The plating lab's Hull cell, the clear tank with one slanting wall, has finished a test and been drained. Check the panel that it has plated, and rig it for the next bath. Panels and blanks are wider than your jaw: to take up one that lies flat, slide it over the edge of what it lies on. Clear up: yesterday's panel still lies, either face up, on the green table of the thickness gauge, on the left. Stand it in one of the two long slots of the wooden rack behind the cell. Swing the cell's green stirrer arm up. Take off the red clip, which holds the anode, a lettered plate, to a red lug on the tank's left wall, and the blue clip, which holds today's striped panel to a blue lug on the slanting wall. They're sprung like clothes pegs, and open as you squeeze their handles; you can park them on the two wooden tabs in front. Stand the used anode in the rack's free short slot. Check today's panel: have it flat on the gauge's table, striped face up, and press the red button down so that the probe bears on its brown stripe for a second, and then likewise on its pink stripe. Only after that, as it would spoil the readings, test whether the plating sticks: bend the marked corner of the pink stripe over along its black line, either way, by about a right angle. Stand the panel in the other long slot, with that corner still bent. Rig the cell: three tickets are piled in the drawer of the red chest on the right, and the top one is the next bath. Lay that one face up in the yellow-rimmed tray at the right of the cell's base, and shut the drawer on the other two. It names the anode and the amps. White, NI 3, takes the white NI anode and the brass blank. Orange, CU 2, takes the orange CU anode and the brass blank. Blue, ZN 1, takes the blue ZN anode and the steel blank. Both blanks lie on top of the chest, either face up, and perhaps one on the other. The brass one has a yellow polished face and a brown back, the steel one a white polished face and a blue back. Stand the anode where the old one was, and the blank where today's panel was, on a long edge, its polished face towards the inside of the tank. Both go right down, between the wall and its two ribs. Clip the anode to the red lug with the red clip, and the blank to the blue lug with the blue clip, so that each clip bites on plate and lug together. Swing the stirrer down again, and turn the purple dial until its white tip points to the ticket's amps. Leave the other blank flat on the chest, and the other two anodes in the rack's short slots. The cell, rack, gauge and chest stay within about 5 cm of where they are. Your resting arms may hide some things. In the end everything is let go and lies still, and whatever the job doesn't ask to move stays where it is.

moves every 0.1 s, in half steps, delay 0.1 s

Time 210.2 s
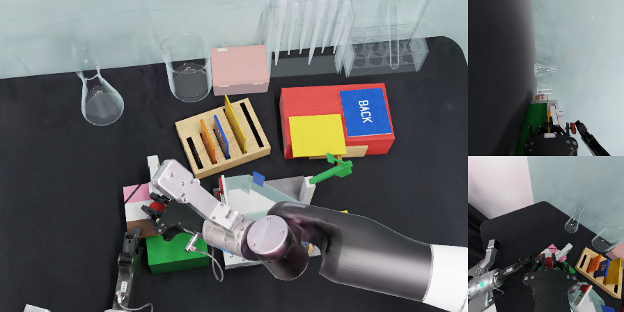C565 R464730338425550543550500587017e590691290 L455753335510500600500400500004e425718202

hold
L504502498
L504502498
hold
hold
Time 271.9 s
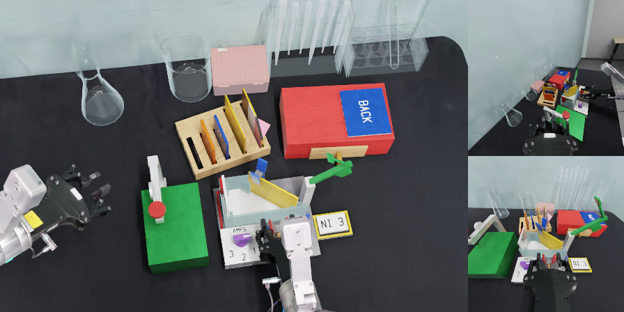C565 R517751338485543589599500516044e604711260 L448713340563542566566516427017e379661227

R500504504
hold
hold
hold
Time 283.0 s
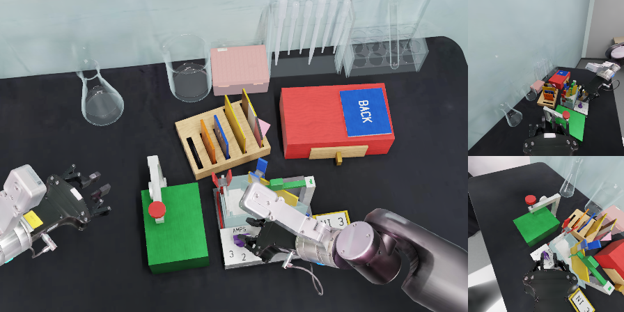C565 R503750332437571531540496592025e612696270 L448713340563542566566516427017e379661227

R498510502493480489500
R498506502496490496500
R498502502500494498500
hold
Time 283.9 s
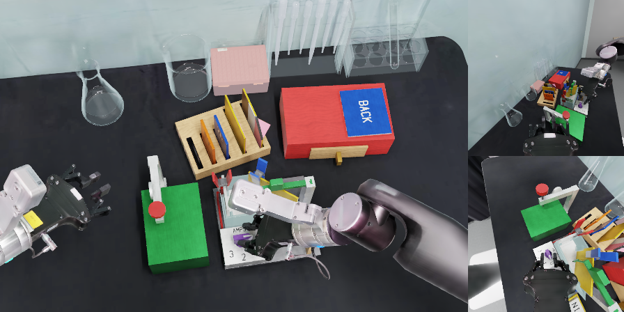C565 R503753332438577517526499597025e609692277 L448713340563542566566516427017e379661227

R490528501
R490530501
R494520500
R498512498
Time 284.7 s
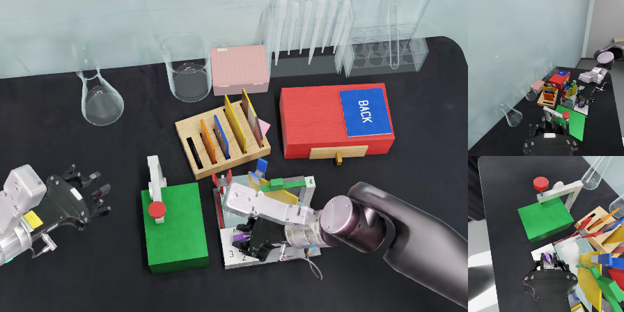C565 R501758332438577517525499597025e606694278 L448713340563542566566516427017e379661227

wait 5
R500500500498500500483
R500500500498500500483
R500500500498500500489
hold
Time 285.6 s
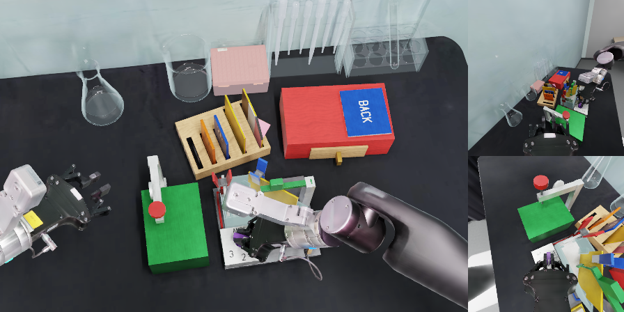C565 R501758332438577517526500597010e606694278 L448713340563542566566516427017e379661227

hold
hold
R500500500500510500500
R500500500500518500500
R500500500502536502500
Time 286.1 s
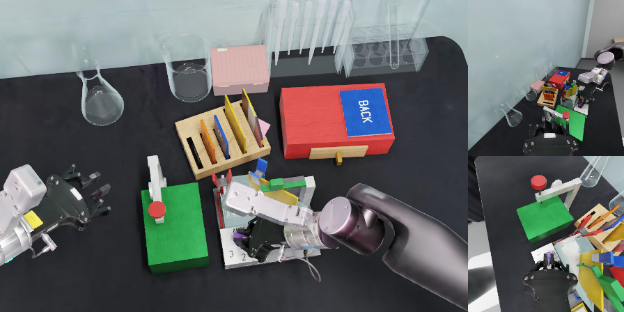C565 R501758332439577519530500595010e606696277 L448713340563542566566516427017e379661227

R500500500502552502500
R500500500505558506500
R500500500507560509500
R500502500509560511500
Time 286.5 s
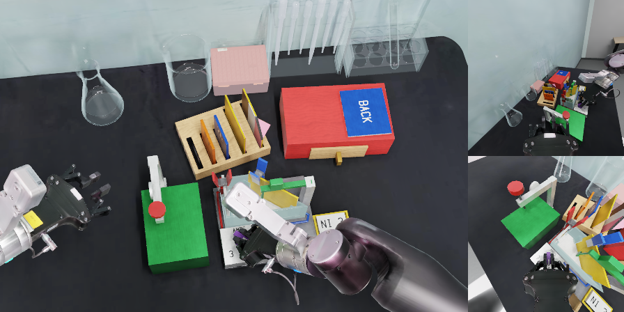C565 R501758333448575542562499579010e603707267 L448713340563542566566516427017e379661227

R500502500511560513500
R500502498513560511500
R500502496513560509500
R500502496513558509500
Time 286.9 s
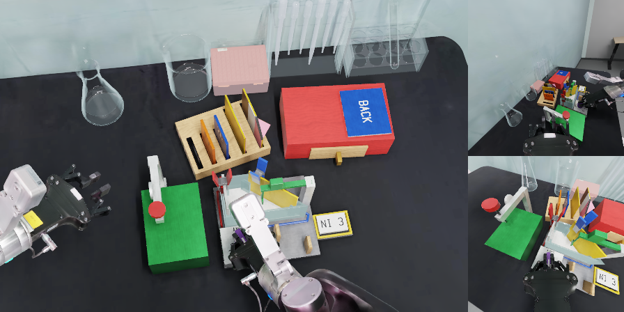C565 R501758333467567567589498546011e591721251 L448713340563542566566516427017e379661227

R500502498513556507500
R500504498510540503500
R500504496506526502500
R500504498502512502500
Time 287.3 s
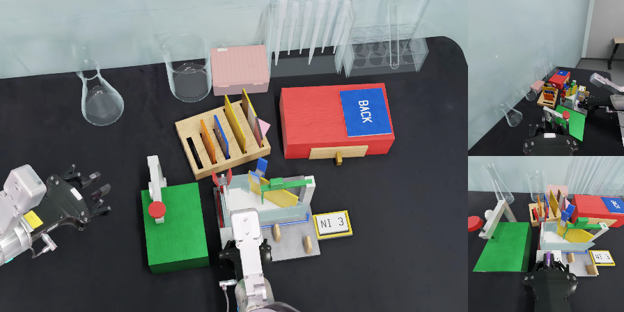C565 R501758334489559580599499514010e577727242 L448713340563542566566516427017e379661227

R500504498500506500500e480506478
Re485504481
R500504498
hold
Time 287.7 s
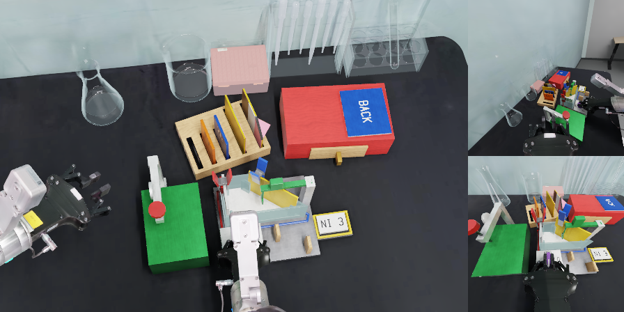C565 R501758334493558581600500509010e573728240 L448713340563542566566516427017e379661227

hold
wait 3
R500502498500500500508 L500500500500500500508
R500502498500500500508 L500500500500500500508
R502502500500500500507 L500500500500500500505
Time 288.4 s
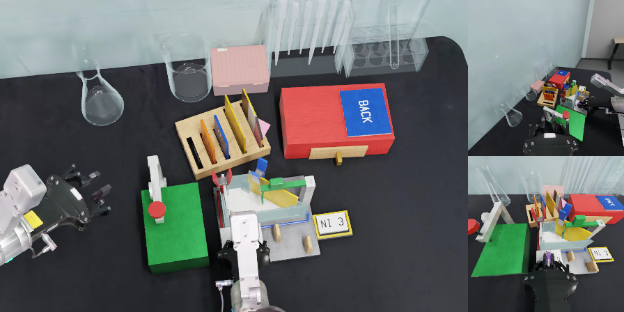C565 R501758333492558581600500510014e573728239 L448713340563542566566516427021e379661227

hold
hold
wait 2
R500486496 L512506505502492500500
R501472492 L523512510504484500500
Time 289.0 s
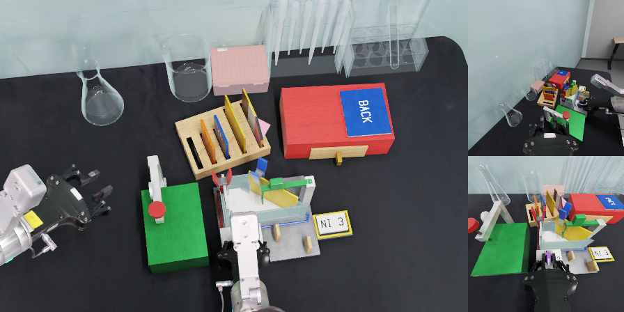C565 R501758333492558581600500510018e574728239 L447713341561542567567516428024e379662227

R505466490502496502500 L554528508506474500500
R507468491502492504500 L569540514510466501500
R520476496504488502500e532496478 L594550508510462499500
R528482502506488502500e542494477 L600552508512456497500
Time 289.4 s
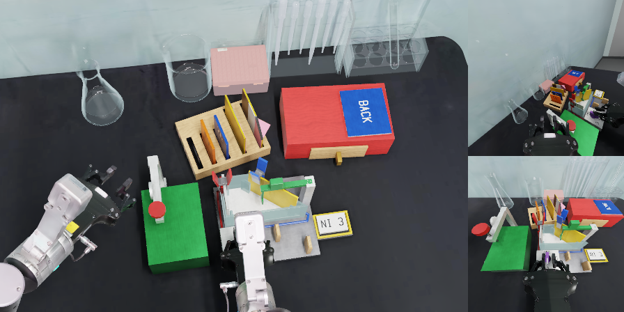C565 R502752332488557581599501514018e578728238 L455719345543538582582523447024e382673231

R559486509506486502500 L612552503510454495500
R581482517508482503500 L616554501509450493500
R602480524512482501500 L615548497503448492500
R604484524512480501500 L613548493497448492500
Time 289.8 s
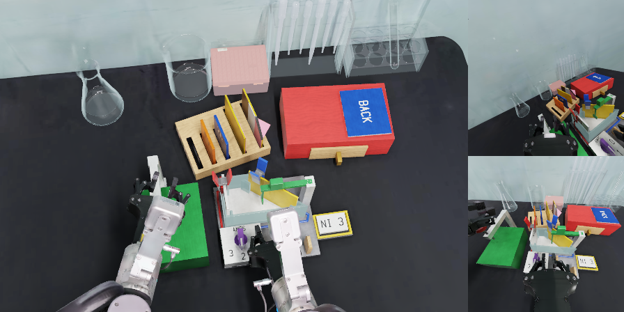C565 R514748334477552582597503526018e594723236 L472729347508530595595526483024e402704240

R608488525510480499500 L610548481485454485500
R610488525510482499500 L607558464476460480500e701578476
R609486523510480501500 L586562453470474476500e655550446
R609486521510478501500 L567572441466486471500
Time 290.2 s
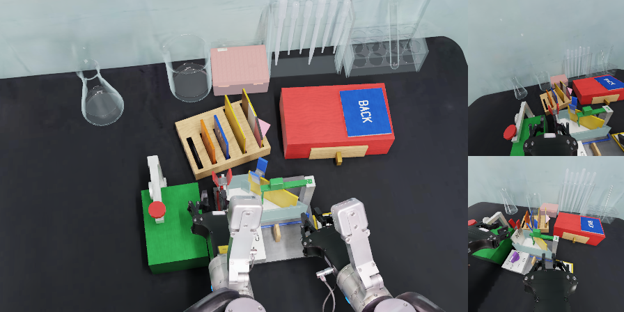C565 R533745339463545581592503540018e617707234 L492739343483540590598517511024e437724242

R613488521510480499500 L542560447474494476500
R611490521510480497500 L532550452480500478500e531508444
R583496515506486496500 L517534467485504485500e518506449
R557500511504494496500 L510524475489504489500
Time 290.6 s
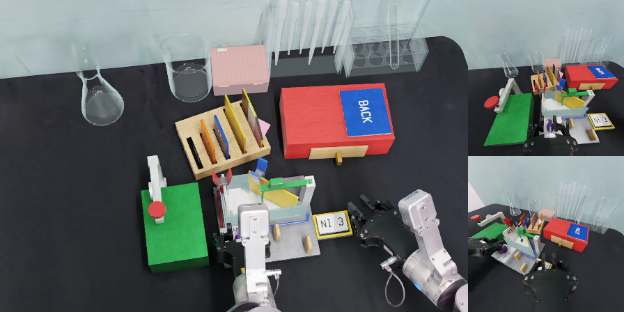C565 R553741343450538578584501554018e631688233 L501750333488558581599504512024e449727232

R526500502 L503510488495502494500
R514502501 L503506492
R504502500
Le507500491
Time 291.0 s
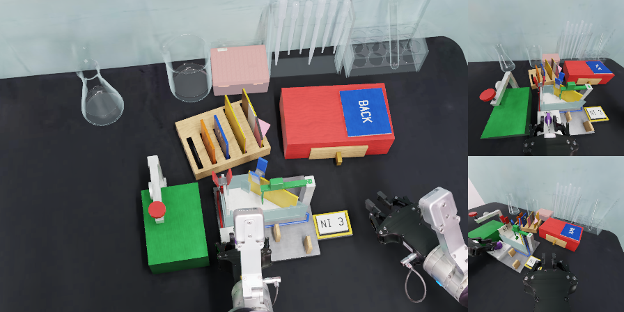C565 R558741344449537577583499555018e633683233 L502752331491561579599500511024e449727228

Le507500493
hold
hold
hold
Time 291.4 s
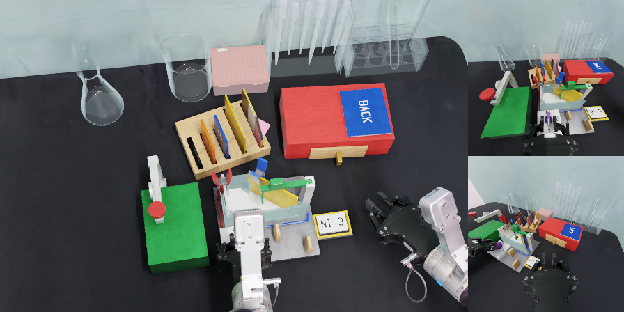C565 R558741344449537577583499555018e633683233 L502753330491561579599500510024e450727227

L500510506
L501520512
L499526516
L497524516
L495516512
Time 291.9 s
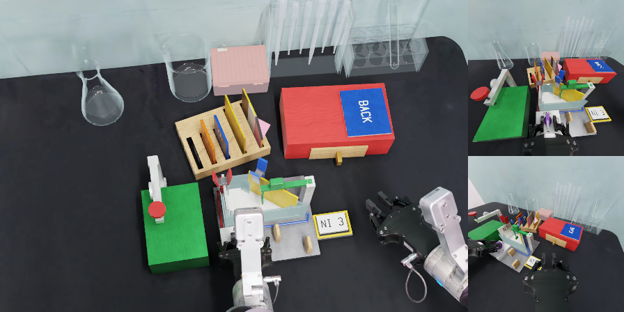C565 R558741344449537577583499555018e633683233 L502756332492562578599500510024e450727228

L496508506
L498502504
hold
hold
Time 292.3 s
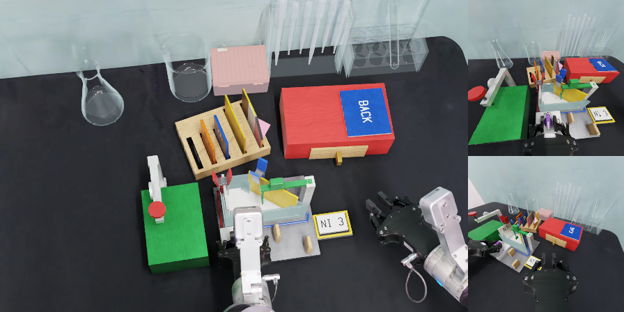C565 R558741344449537577583499555018e633683233 L502758333492562578599500510024e450727229

hold
L500500502500500498483
L500500502500500498483
L498500500500500500489
hold
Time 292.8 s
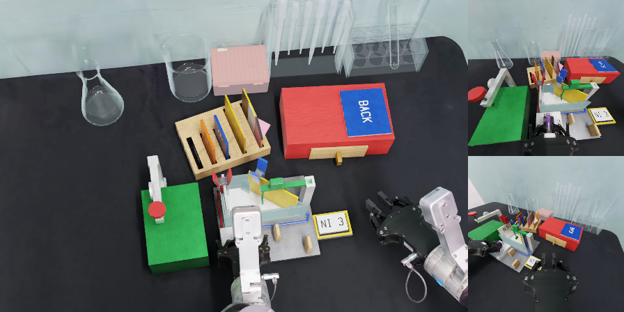C565 R558741344449537577583499555018e633683233 L501758334492561578599500511010e449727229

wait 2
L500500500498508500500
L502500500494516500500
L502500500490534501500
L502500498486548501500
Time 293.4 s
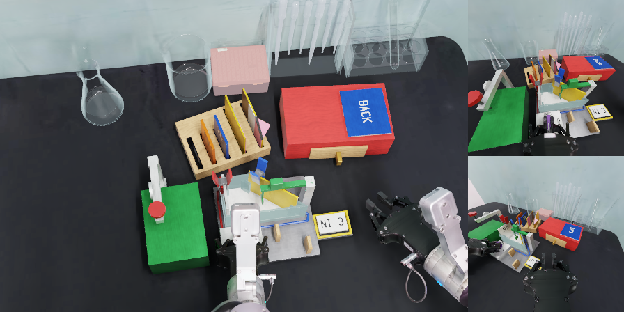C565 R558741344449537577583499555018e633683233 L502758333499564577600500502010e445726230

L500500500484554501500
L500500500486556503500
L500498500492556503500
L500498500496556504500
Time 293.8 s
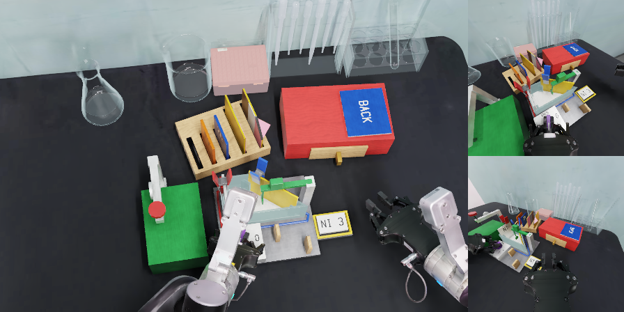C565 R558741344449537577583499555018e633683233 L502758333525571565593500464010e429722238

L500498500498540502500
L498498500500526502500
L500500500500512502500e472474526
L500500500500506500500e482482519
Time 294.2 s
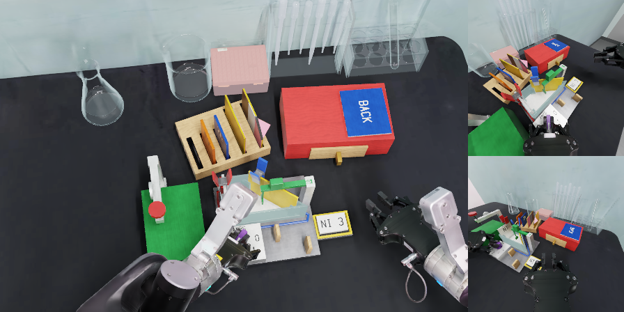C565 R558741344449537577583499555018e633683233 L502758333540573556581500442010e416715246

hold
hold
hold
hold
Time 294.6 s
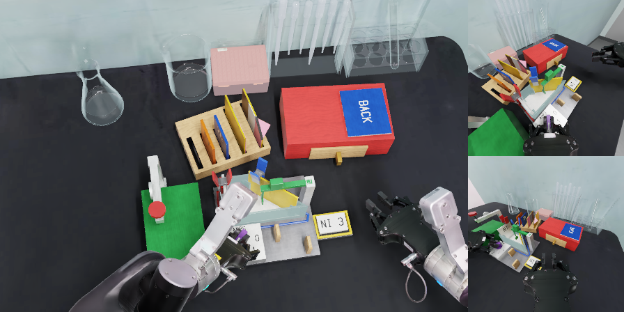C565 R558741344449537577583499555018e633683233 L502758333541573555580500440010e414713248

R500500500500498500540 L500500500500500500508
R500500500500498500540 L500500500500500500508
R502498500500500500540 L500500500500500500506
R500498500500500500521
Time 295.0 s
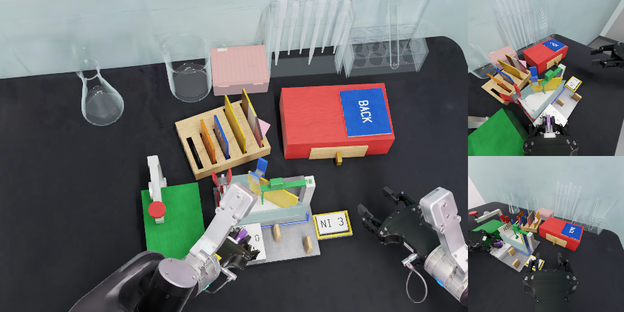C565 R558741344448538577583500556054e633683233 L502758333541573555580499440016e414713248

R500498500500500500510
hold
hold
hold
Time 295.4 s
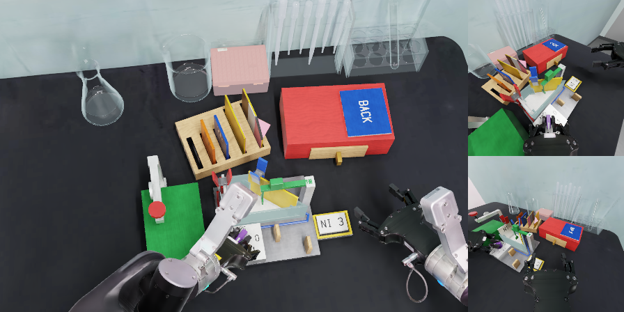C565 R558741344448538577583500556069e633683233 L502758333541573555580499440017e414713248

hold
L496482498
L495466494
L473438484510488495500
L454422474517476489500
L437422459519470487500
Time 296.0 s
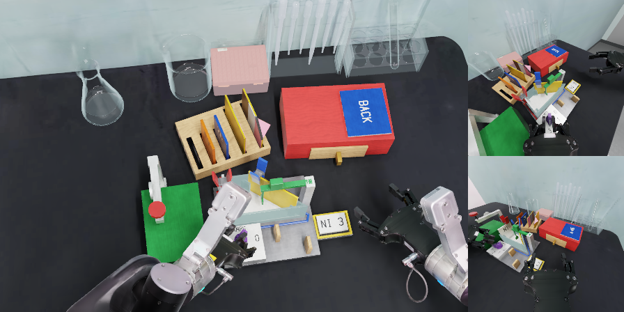C565 R558741344448538577583500556069e633683233 L499749331539569561583501445017e411712244

L427424456519468487500e453480414
L445448463513476491500e461478439
L464470475508486497500
L481486486504492498500
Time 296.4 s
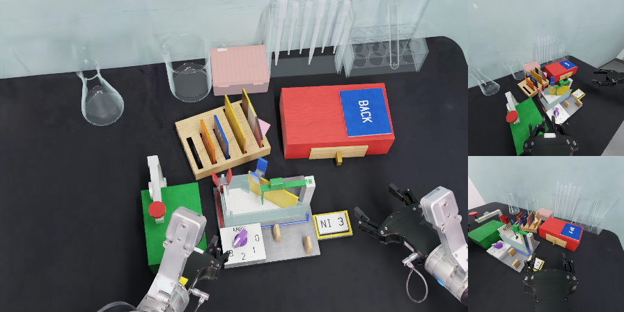C565 R558741344448538577583500556069e633683233 L487736325532558575592500461017e404710230

L489494493
L494498498
hold
hold
